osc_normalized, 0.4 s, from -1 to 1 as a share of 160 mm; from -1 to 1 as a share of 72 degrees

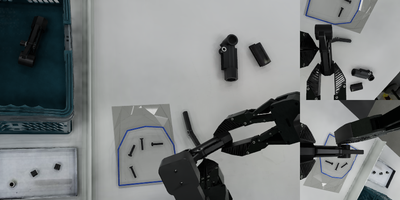R 419 -148 120, -13 62 -77, 88 43 20, 30. L 362 -104 128, 58 -35 -74, 23 -80 56, 0. Camera 295 193 846, 26 -25 -93, -6 -97 24

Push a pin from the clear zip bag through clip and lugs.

[0.007, -0.006, -0.004, -0.003, 0.001, -0.001, 1.00, 0.015, 0.002, -0.028, 0.000, 0.000, 0.000, 1.00]
